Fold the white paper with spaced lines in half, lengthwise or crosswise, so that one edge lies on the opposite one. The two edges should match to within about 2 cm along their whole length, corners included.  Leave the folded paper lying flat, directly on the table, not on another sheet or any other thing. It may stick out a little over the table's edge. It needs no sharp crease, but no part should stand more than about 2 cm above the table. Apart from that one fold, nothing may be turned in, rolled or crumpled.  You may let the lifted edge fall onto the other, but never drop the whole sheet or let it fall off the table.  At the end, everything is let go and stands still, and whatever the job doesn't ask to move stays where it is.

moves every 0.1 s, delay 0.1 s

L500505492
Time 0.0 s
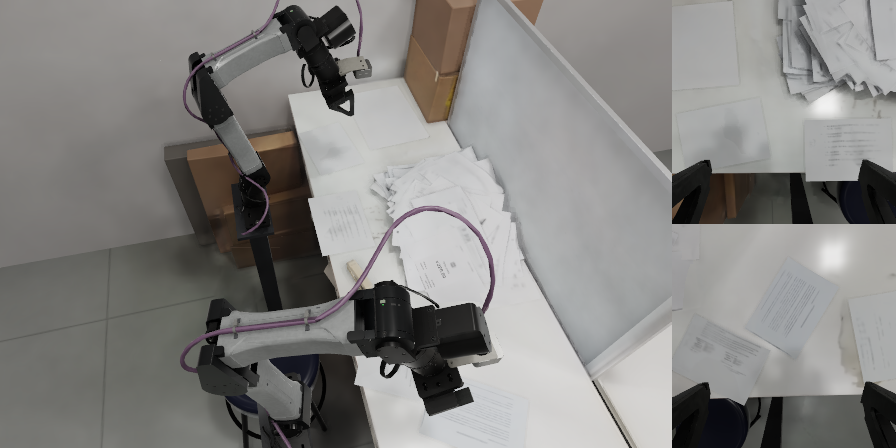C553 R544682312546588510519501402090 L504685486544589510520501402090

L500510483500500502500
L500517472499500503490
L500518467500498502490
L499514474500496501494
L500514475500494501491
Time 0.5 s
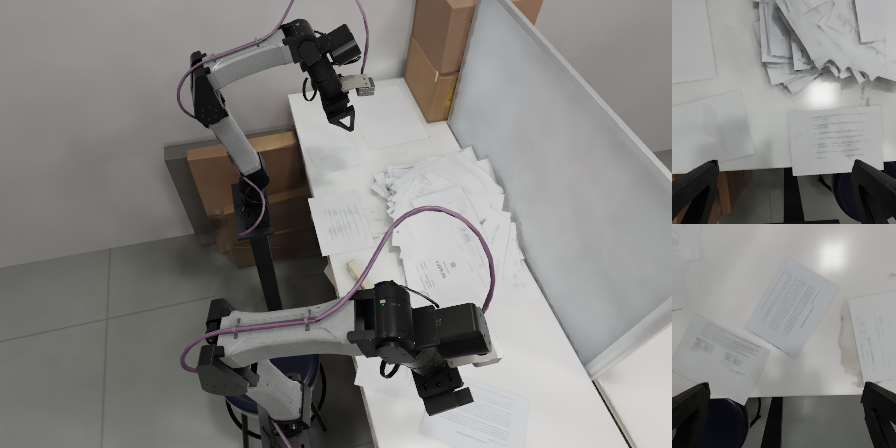C553 R544682312546588510519501402090 L505692475540591506515500401081

L501515475500494501491
L500520469501494502495
L500514479501494501500
L500514480501493500491
L501515479500493500491
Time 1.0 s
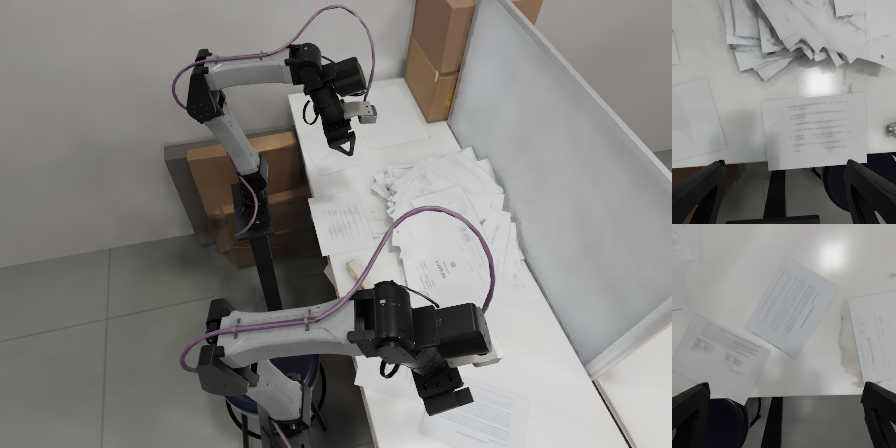C553 R544682312546588510519501402090 L505700462535593505515500401070

L500521471500495501495
L501515479500495501500
L502517480501494501490
L503520477501494502490
L502527471501495503495
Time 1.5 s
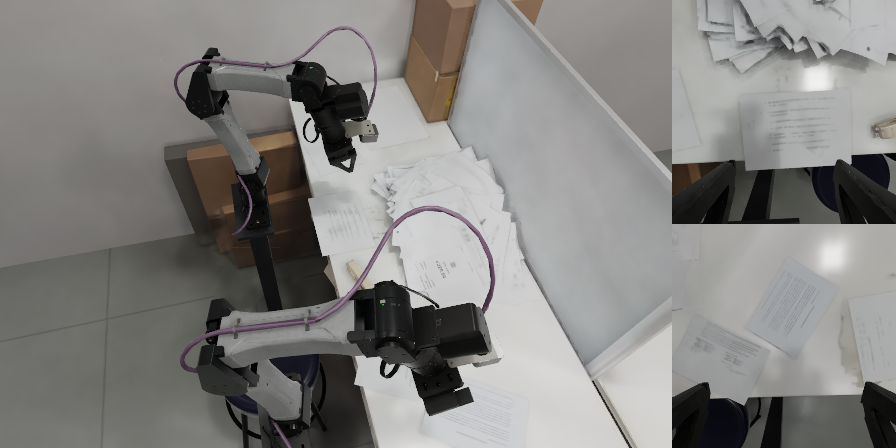C553 R544682312546588510519501402090 L505707450532594505516500401054

L502521479500495502500
L502521481500494502491
L503523479501494502491
L502529472501495503495
L501524479501496502500
